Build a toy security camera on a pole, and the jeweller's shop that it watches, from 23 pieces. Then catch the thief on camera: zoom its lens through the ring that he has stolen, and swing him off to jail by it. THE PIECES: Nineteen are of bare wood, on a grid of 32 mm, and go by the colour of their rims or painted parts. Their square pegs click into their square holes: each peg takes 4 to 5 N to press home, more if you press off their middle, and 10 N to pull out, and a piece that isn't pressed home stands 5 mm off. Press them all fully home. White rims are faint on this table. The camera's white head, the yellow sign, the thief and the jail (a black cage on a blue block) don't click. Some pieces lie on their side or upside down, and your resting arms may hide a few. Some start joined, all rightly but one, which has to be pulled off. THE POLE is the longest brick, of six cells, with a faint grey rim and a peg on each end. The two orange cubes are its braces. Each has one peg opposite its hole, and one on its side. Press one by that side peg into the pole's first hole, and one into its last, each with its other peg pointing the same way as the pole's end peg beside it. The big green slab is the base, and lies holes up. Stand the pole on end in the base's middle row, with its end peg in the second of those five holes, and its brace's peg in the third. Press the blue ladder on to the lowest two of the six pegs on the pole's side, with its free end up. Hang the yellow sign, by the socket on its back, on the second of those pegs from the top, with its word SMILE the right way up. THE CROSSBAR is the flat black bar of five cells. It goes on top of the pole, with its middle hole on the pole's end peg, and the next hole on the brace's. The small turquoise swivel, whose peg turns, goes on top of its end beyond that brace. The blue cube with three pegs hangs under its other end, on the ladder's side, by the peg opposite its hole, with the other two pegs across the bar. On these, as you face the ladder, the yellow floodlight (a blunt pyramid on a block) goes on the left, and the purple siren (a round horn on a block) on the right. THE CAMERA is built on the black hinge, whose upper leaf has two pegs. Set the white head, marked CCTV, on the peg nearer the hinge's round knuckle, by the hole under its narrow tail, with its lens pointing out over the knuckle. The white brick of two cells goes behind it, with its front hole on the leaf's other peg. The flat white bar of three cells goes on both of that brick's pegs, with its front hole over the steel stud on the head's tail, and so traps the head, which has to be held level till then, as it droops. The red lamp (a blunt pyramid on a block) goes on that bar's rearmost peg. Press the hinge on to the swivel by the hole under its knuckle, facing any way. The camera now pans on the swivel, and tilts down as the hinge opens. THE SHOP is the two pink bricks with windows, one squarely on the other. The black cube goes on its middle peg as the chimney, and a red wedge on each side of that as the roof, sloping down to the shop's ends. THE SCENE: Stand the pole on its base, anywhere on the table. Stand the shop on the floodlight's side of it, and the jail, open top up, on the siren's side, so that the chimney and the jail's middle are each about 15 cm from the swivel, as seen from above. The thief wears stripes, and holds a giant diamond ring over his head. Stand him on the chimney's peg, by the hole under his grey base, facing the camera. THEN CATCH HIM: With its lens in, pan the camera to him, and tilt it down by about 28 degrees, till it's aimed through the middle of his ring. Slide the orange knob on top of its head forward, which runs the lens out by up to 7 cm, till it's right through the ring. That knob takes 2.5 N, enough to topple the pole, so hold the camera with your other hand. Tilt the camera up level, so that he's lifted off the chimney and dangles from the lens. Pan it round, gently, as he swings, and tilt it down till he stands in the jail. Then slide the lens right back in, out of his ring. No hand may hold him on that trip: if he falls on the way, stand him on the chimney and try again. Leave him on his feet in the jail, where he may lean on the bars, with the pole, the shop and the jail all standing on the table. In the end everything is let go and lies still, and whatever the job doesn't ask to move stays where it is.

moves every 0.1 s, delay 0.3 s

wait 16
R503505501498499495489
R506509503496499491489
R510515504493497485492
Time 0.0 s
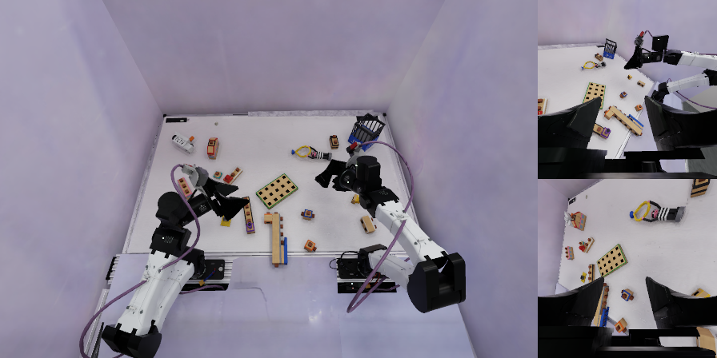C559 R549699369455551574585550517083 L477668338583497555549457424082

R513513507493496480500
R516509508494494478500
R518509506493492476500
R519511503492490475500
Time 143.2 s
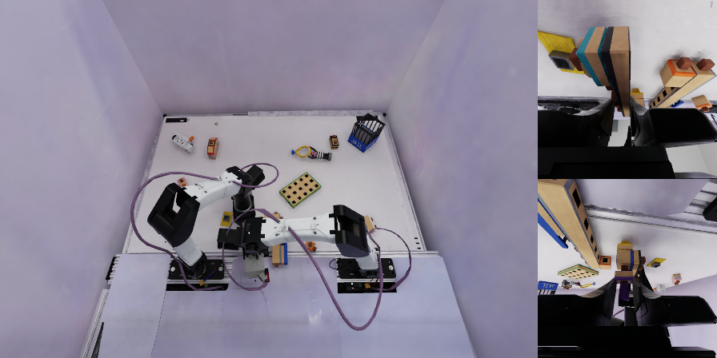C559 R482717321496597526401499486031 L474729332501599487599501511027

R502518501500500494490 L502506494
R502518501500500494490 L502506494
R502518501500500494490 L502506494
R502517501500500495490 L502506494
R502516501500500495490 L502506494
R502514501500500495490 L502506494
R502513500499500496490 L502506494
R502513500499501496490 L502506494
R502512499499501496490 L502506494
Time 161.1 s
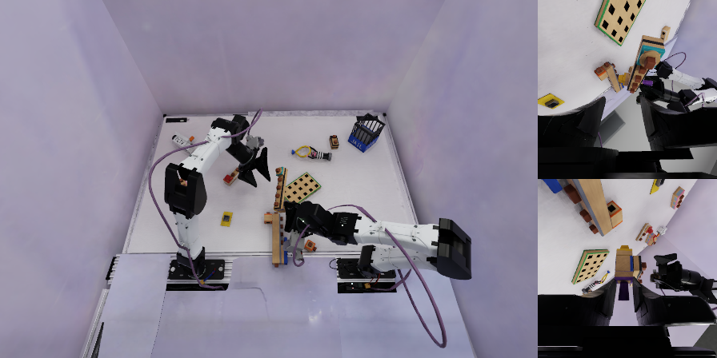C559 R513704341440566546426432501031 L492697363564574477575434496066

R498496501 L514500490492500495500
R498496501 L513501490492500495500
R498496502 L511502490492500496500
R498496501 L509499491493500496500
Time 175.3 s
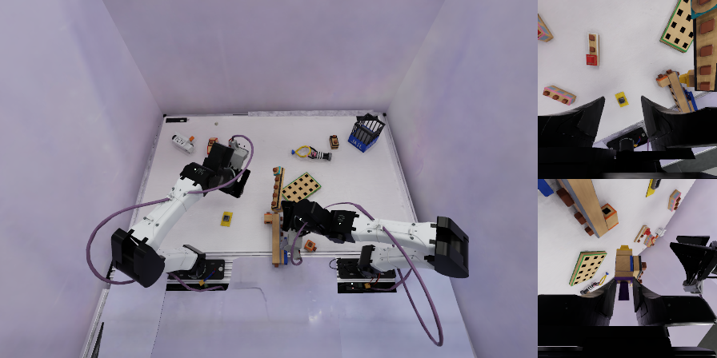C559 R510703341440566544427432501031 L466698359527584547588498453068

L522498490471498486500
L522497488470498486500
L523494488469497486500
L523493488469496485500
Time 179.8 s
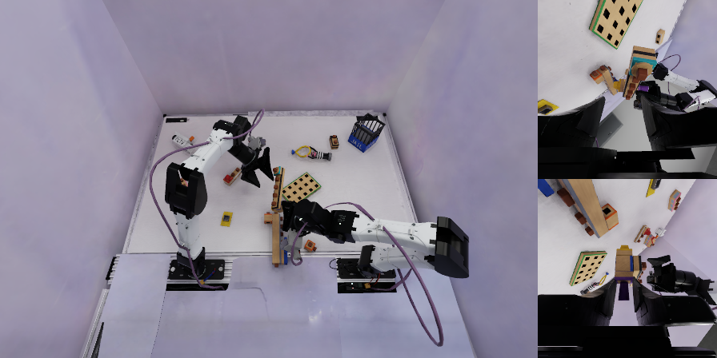C559 R510703341440566544427432501031 L495697363567571478573431499068

L501500495495499500500
L501500497497500500500
L501501497
L500501497
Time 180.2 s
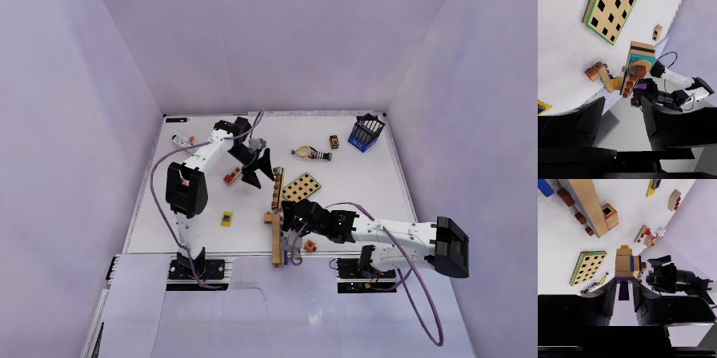C559 R510703341440566544427432501031 L495697362568569474571430502068

L500501498
L500501498
hold
L510504497
L518506495498500498500
L518507495
L518509496
L515509499
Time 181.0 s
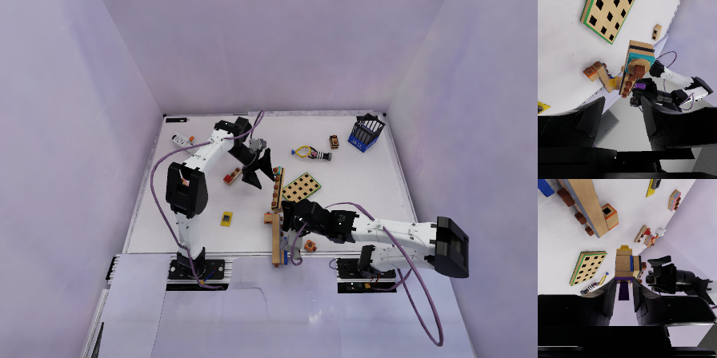C559 R510703341440566544427432501031 L496696361568568473571430502068

L514510500
L511508500
L510507501
L508506501500499499500
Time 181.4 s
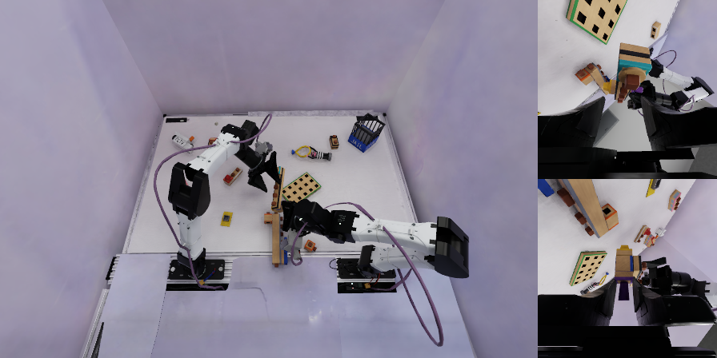C559 R510703341440566544427432501031 L501698359569567472570429503068

L508508501
L508508500
L508508499
L508508499
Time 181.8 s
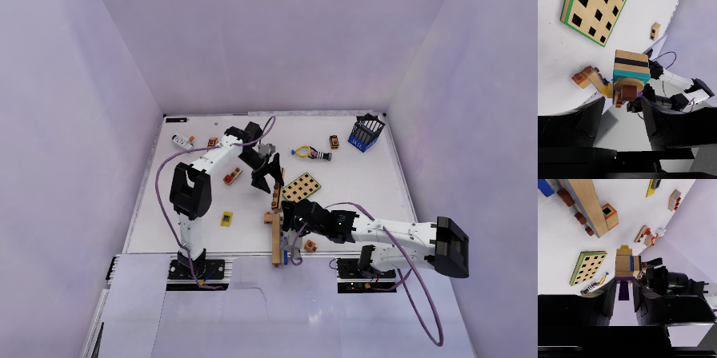C559 R510703341440566544427432501031 L504700358569567472570429503068

L506507500
L504505501
L502504502
L501504502
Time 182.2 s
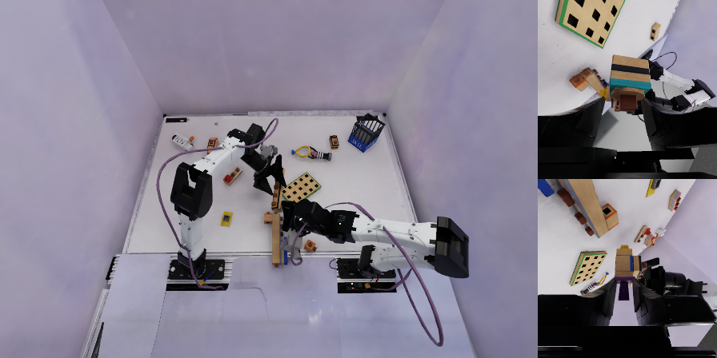C559 R510703341440566544427432501031 L506701357569566472570429503068

L501504501
L501504501
L501504501
L500504501
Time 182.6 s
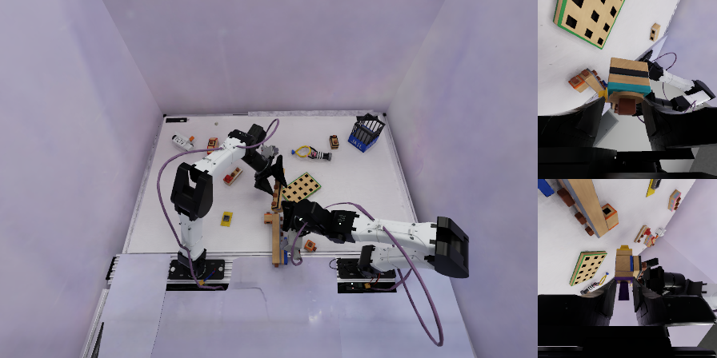C559 R510703341440566544427432501031 L507701357569566472570428503068

L500504501
L500503501
L501502501
L501502501
L500502501
L500502501
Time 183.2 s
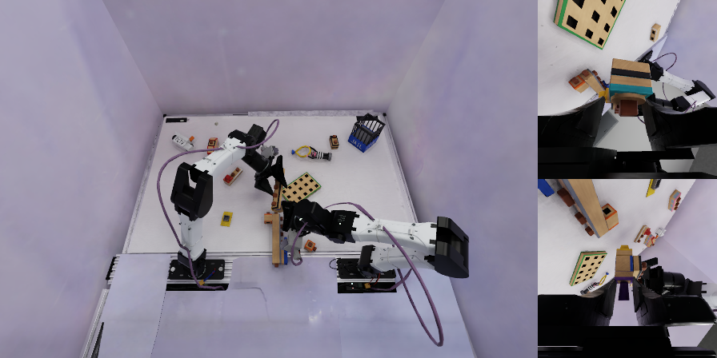C559 R510703341440566544427432501031 L507702357569566472570428503068

L500502501
L500502501
L500502501
L500502501
L500502501
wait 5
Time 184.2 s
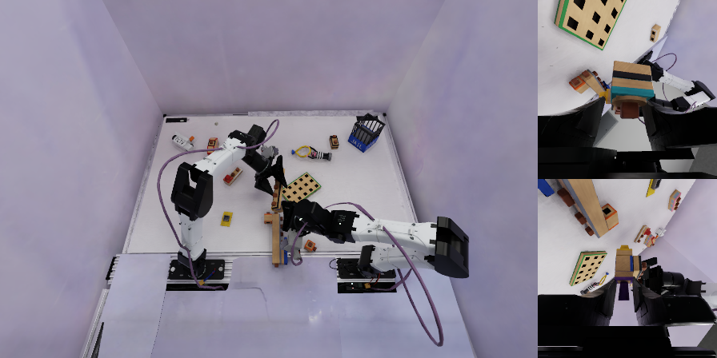C559 R510703341440566544427432501031 L507702358569566472570428504068

L500500500500500499514
L500500500500500499514
L500500500500500499511
hold
hold
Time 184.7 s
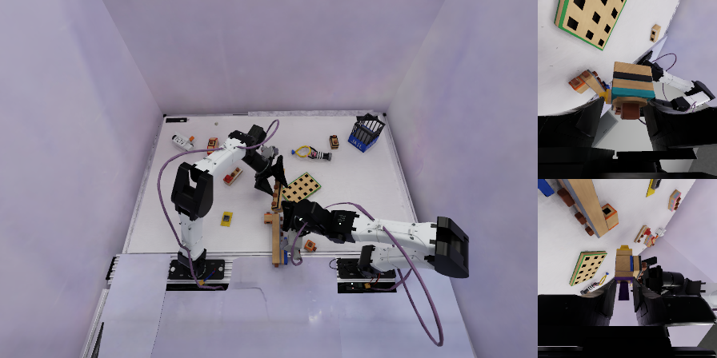C559 R510703341440566544427432501031 L507703358570566472570428504071

hold
L497496499500500501500
L493493498499500501500
L489490498498500501500
L485486497497500501500
L482483500
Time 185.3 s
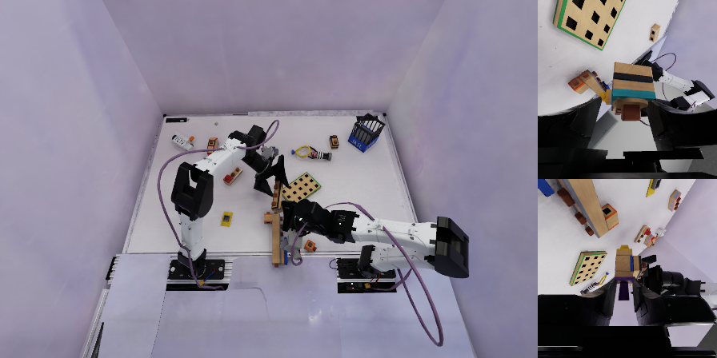C559 R510703341440566544427432501031 L507703357570566471569428504081

L481480503500500501500
L479477506503501501500
L478477507506502502500
L475480509512503503500
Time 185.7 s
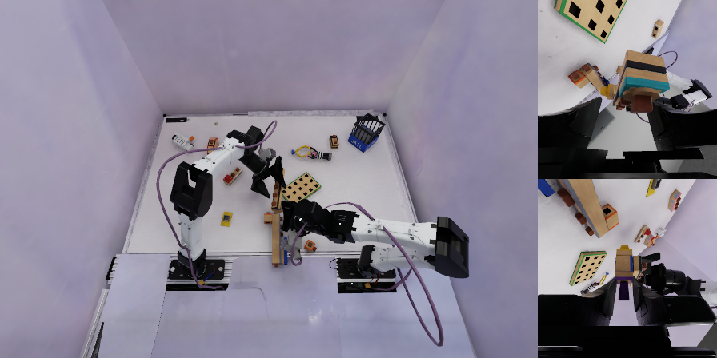C559 R510703341440566544427432501031 L504702356569566468571430508081

L472484510518503505500
R497503501500500502490 L471490509524505508500
R494506501501499504490 L472491508530505510500
R492507502501499505490 L472492503532506511500
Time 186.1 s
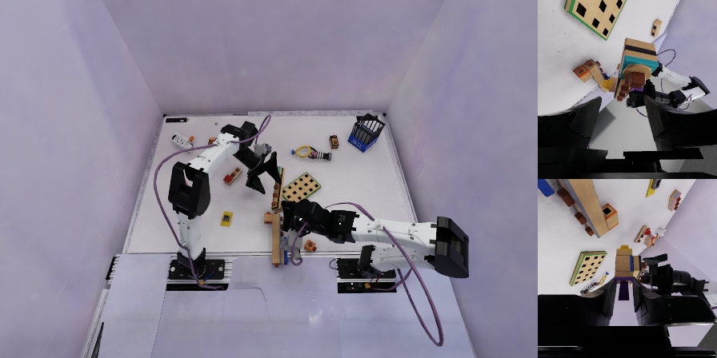C559 R510703341440566544427432501031 L500698358568566470571430506081

R489505502501499507490 L471497502532506513500
R487501503501498508490 L472500504531505514500
R487499503501498508490 L472503507531505514500
R490498503501499506490 L472503507530504515500
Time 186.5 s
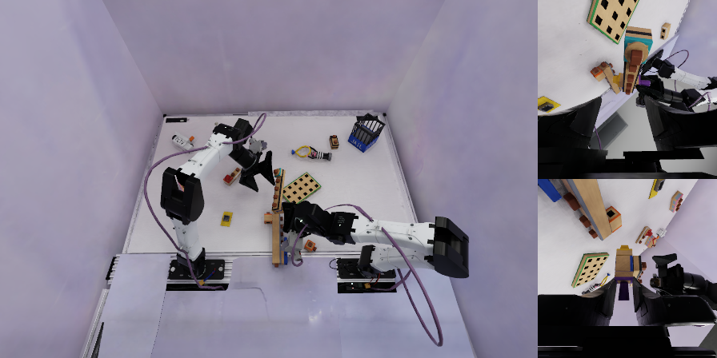C559 R511706341439566544427432501031 L493697358563575481575435490081

R491497503501499505490 L473501507531505514500
R493497502501499503490 L473498507530504514500
R494498502 L473496507530504514500
R495500502 L473495508528503513500
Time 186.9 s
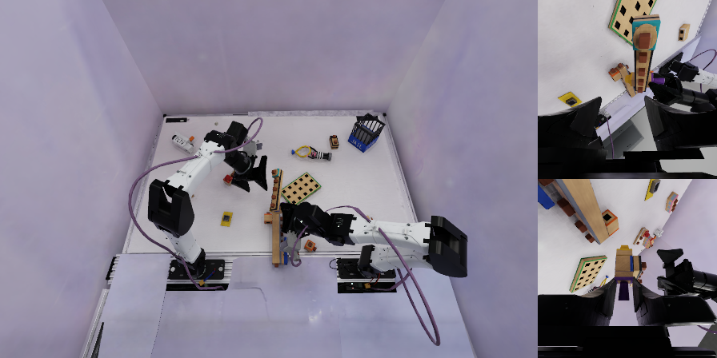C559 R509707341436563544430429500031 L486699357554584496581447474081

R495500502 L473495508527503513500
R495499501 L474495510526502513500
R495499502 L474495511526501512500
R495499502 L476493513525500512500
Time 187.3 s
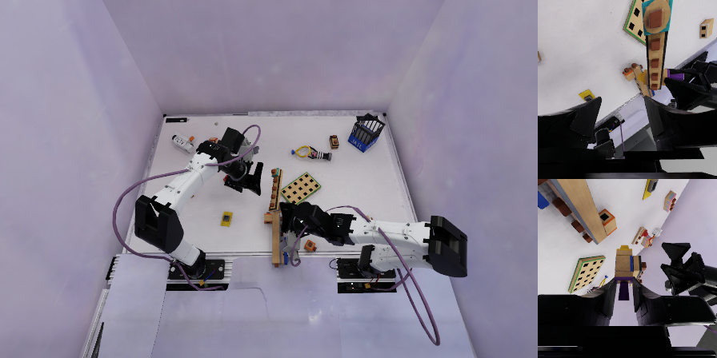C559 R509706341435562544431428500031 L480700355545588512584462461081

R495499502 L477492515523499511500
R495499502 L483491516519499509500
R495499502 L485491516518499508500
R496499501 L485492514516499508500
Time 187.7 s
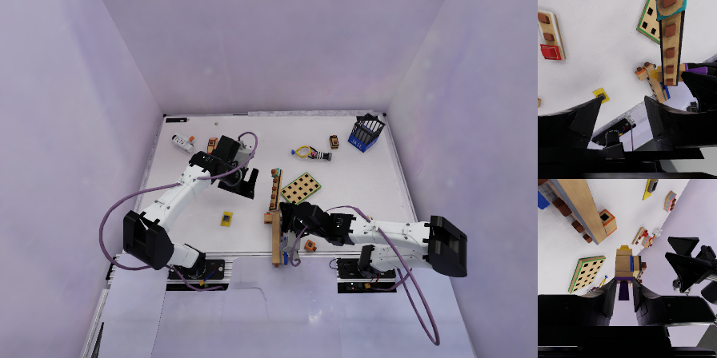C559 R509707341435562544431428500031 L473701354538589526586477454081

R497498501 L486492512515499507500
R498497500 L486489512516499507500
R499498500 L487489512516499506500
L487489512515499506500
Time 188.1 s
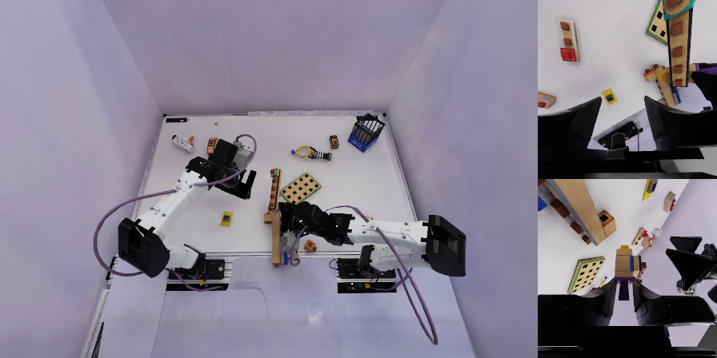C559 R508707342435562544431428499031 L470701355533588534587486452081

L488489512514498506500
L490489512512498505500
L492490511511498504500
L494491511509499504500
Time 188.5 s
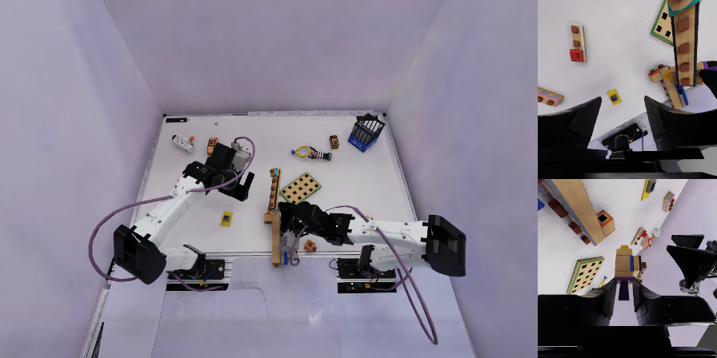C559 R508707342434562544431427499031 L468701355531586539587491451081

L494490510509499503500
L495490510509499503500
L495490510508499503500
L495490510508498503500
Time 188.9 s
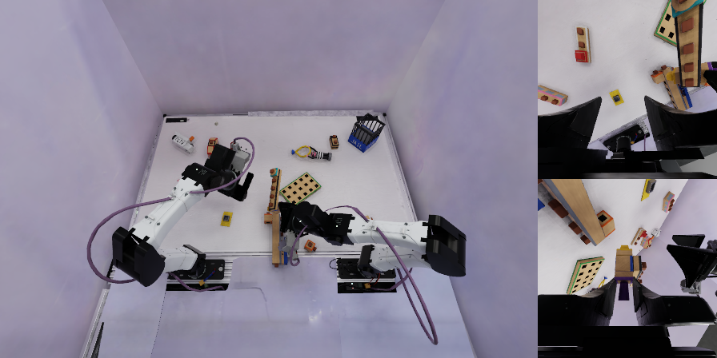C559 R508707342434562544431427499031 L467700356529586542587494451081

L495490509508498503500
L495490509508498503500
L495490509508499503500
L495490509508498502500
L495490509508498502500
L495490509508498502500
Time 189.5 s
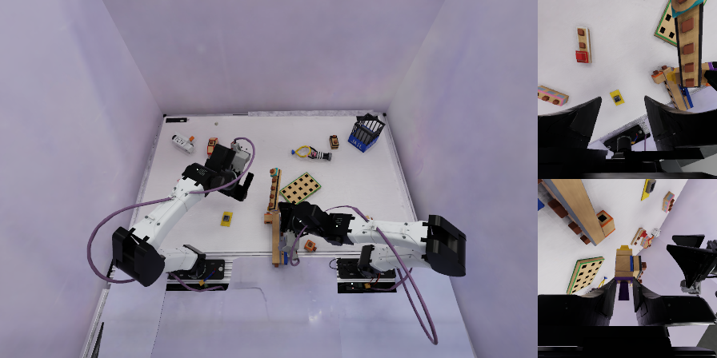C559 R507707342434562544431427499031 L467700356529585543587495451081

L495490509508498502500
L495490509508498502500
L495491508507499502500
L496494506505499502500
L498498504502500502500
L499500503
hold
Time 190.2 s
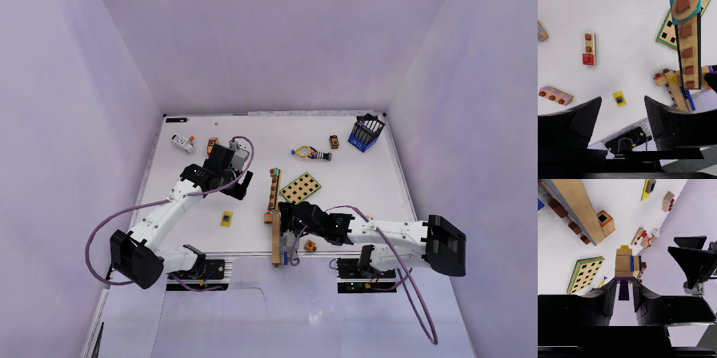C559 R507707342434562544431427499031 L466698357528583548588498452081

hold
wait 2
L505500501495500499486
L509500501490501497486
L516499500484500493489
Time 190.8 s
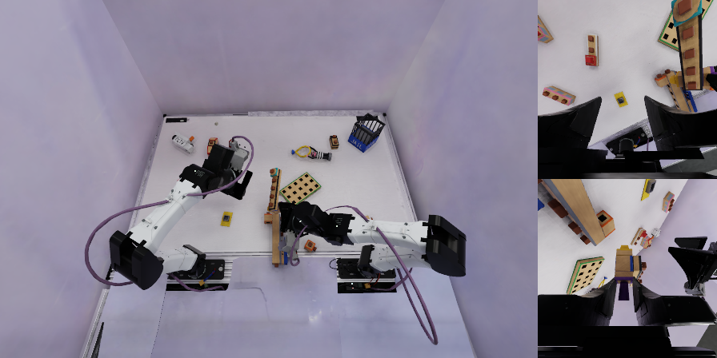C559 R507707342434562544431427499031 L466698358527583549588499452081

L520497498479500490500
L522495495475498488500
L521494493472497487500
L520494491470495486500
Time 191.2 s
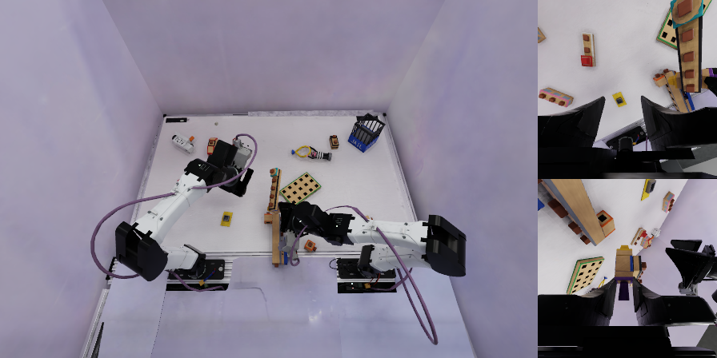C559 R507707342434562544431427499031 L469699359528586542587496451068

L520493489469495485500
L519491488468494485500
L519489489468493485500
L519487490468492485500
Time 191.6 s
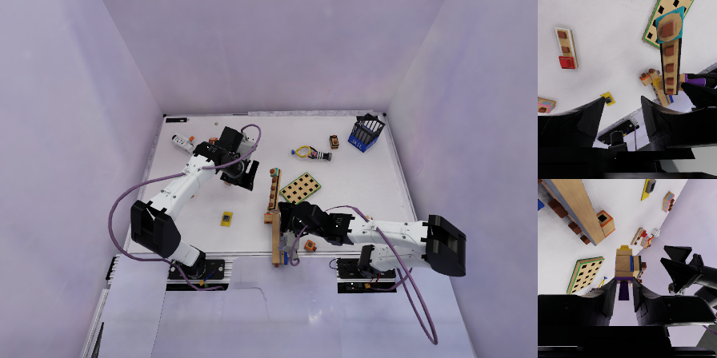C559 R507707342434562544431427499031 L475699361536590523586477455068

L518486491468491485500
L517484492469491485500
L515483493470491486500
L514483493472491487500
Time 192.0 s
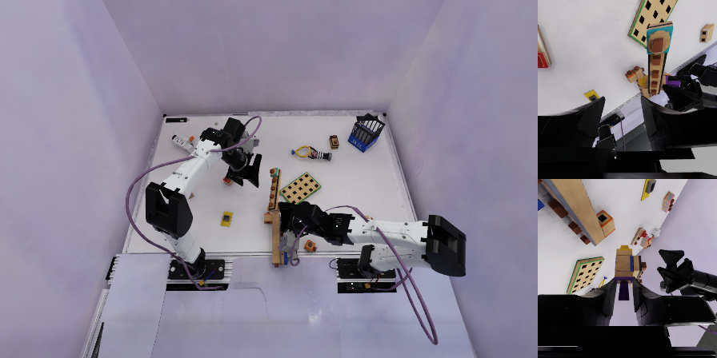C559 R507707342434561544431427499031 L480698362545589503585458467068

L513482494474491487500
L514486493476491488500
L516490494478492489500
L513491493482493491500
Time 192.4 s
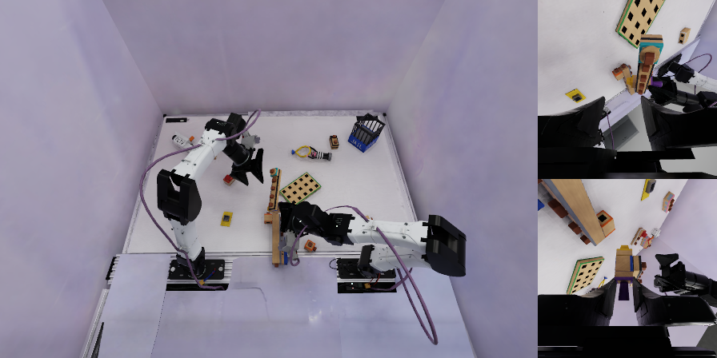C559 R507707342434561544431427499031 L485697363553584487582445483068

L512493493486494493500
L511493493490495494500
L511495492491496495500
L511498492492497495500
